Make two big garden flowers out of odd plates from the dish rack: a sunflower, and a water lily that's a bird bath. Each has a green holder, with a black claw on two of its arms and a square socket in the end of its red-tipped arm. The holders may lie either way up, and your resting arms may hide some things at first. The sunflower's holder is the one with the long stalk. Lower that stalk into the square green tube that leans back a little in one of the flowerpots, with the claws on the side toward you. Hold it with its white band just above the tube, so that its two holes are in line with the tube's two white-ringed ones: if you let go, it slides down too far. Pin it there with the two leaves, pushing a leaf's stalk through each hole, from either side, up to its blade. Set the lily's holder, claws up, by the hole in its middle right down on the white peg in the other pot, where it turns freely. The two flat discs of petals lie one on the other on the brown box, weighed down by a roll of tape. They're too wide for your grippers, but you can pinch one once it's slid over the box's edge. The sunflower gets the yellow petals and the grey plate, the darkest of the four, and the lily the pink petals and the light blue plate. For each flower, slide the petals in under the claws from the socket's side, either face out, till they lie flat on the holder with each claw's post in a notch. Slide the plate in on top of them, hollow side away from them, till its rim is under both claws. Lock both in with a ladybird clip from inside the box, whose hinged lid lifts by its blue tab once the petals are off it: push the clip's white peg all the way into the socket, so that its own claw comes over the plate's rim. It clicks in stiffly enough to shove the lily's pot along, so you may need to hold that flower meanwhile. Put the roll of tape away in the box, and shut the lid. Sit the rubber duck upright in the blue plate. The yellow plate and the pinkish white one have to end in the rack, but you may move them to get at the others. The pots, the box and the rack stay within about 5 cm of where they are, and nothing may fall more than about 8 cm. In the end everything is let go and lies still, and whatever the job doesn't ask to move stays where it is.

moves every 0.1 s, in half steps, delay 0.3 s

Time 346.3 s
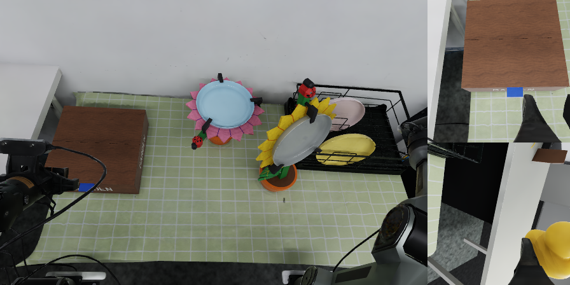C561 R659636330583554516552416515039 L425651309498582558600504498029

R428396568553488496500
R416400573551484497500
R409404575550482499500
R402406571549480503500
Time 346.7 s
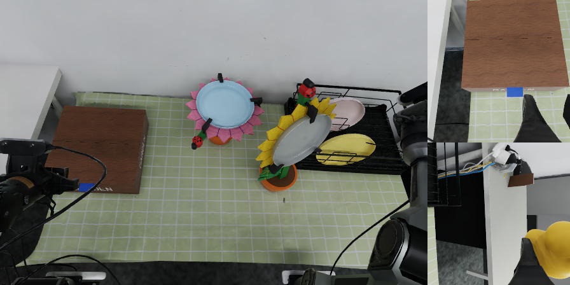C561 R648621341583544534548413493039 L425651309498582558600504498029

R399406568548480505500
R393404560548478507500
R390404553547478509500
R389408545546478512500
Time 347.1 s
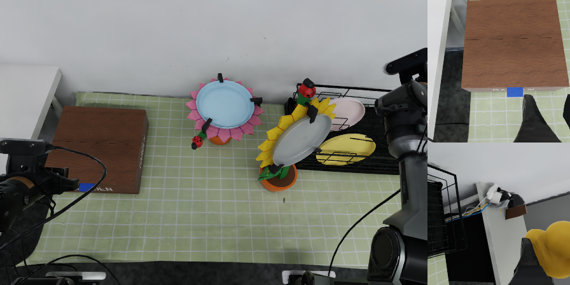C561 R631608354578534553552417477039 L425651309498582558600504498029

R389408536546478514500
R390418531543478518500
R393428529540478519500
R397444528535480522500
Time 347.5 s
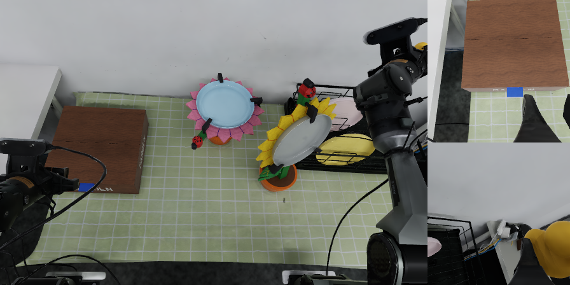C561 R612595363568524569560428466039 L425651309498582558600504498029

R400458531531480523500
R403480536525482523500
R404498540520482524500
R405518545516484525500
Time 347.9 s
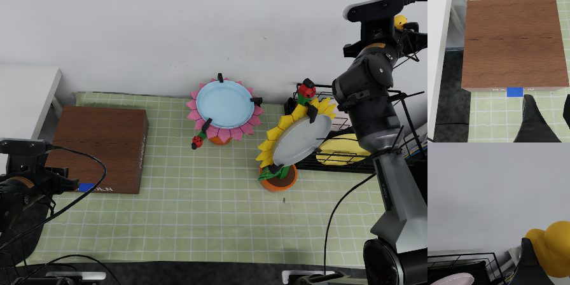C561 R593585368557517581573444461039 L425651309498582558600504498029

R406528547512484526500
R408544550508486525500
R412558551503488526500
R414578551500490525500
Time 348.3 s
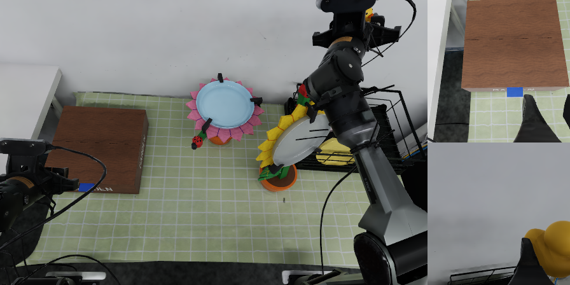C561 R577589375546518587583458464039 L425651309498582558600504498029

R416590552497492526500
R416602550495492526500
R417606546493492525500
R417610540491494527500
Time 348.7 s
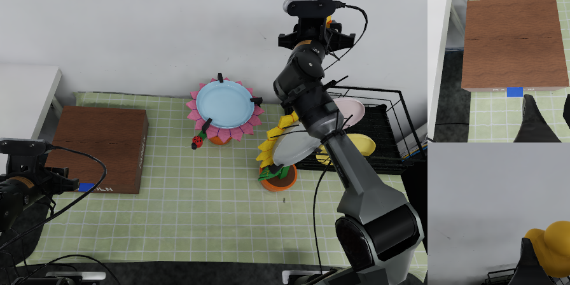C561 R563602382539524589590469469039 L425651309498582558600504498029

R414614535491494527500
R414618529491496527500
R415618525491496527500
R419618517491496527500
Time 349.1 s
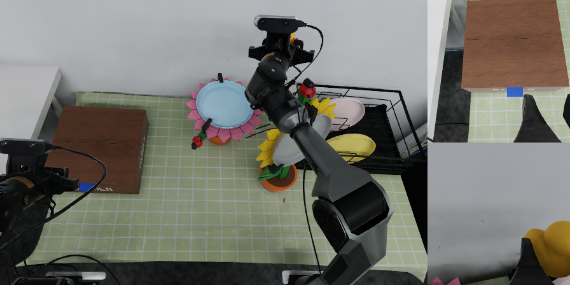C561 R550622388535535587593478472039 L425651309498582558600504498029

R420620512489498524500
R424622506489500524500
R425626501487502524500
R436614497490502520500
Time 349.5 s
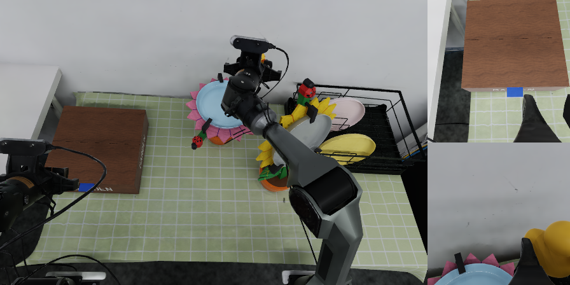C561 R538642390530544585595488473039 L425651309498582558600504498029

R449602497493502519500
R467582499498500514500
R481570501500498508500
R491558504
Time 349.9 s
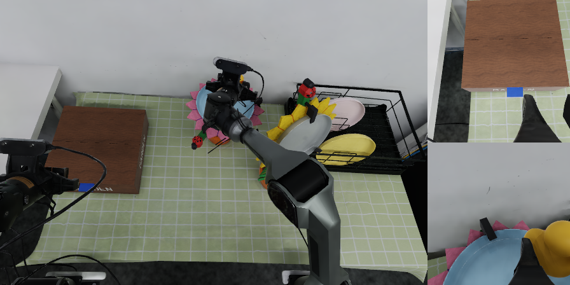C561 R528663389527553581596495471039 L425651309498582558600504498029

R492548506
R494534507
R495524505
R495512505
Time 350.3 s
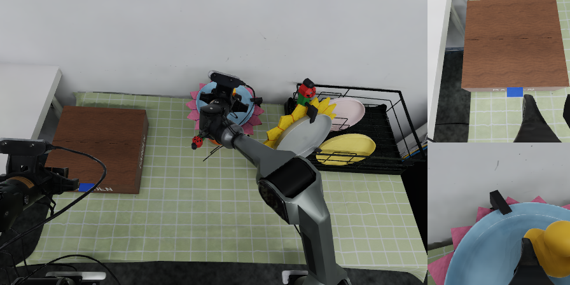C561 R525674388525554580596498471039 L425651309498582558600504498029

R495510505
R497510503
R497510503
R495510503
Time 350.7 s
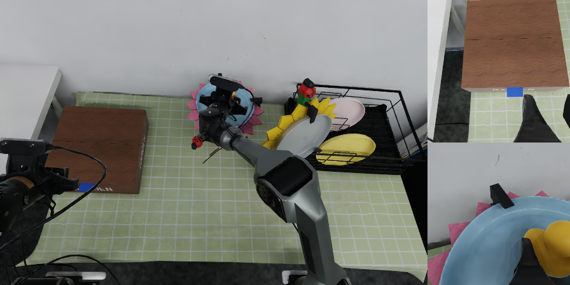C561 R525675389525553581596499471039 L425651309498582558600504498029

R495510503
R495508503
R496508501
R498508499
R500508500
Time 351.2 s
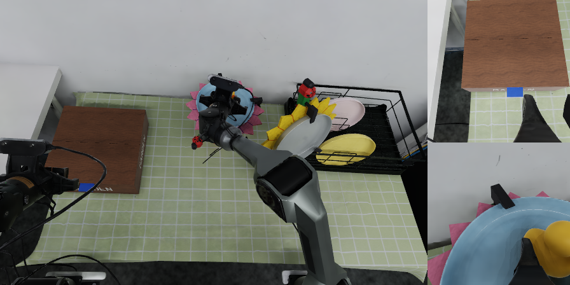C561 R525675389525553581596499471039 L425651309498582558600504498029

R500506500
R500506500
R500506500
R500506500
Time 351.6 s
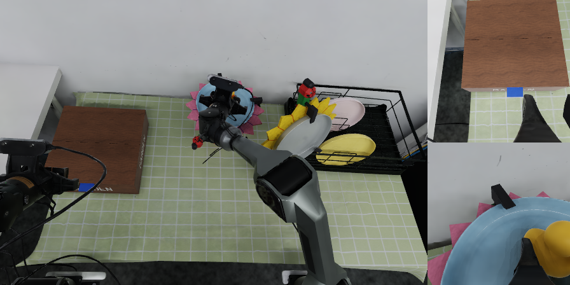C561 R525676389524553581596499472039 L425651309498582558600504498029

R500504500
R500504500
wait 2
R500500500500500500509
R501496498
R501496498500500500514
R501496498500500500510
R502496499500500500512
R506482500502504501508
R506476502
